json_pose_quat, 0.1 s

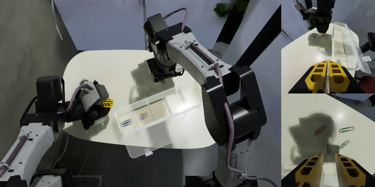R 349 -66 34, 3 1 -100, 31 -95 0, 26. L 239 100 84, 34 -81 -49, -89 -44 12, 0. Camera 1 -2 853, 33 1 -94, 0 -100 -1
{"right": {"position": [0.349, -0.066, 0.034], "rotation": [0.001, -0.987, -0.159, -0.016], "gripper": 0.026}, "left": {"position": [0.239, 0.100, 0.084], "rotation": [0.308, 0.749, -0.427, 0.401], "gripper": 0.000}}

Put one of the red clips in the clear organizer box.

{"right": {"position": [0.349, -0.067, 0.034], "rotation": [0.001, -0.987, -0.159, -0.015], "gripper": 0.025}, "left": {"position": [0.275, 0.120, 0.105], "rotation": [0.307, 0.697, -0.472, 0.444]}}
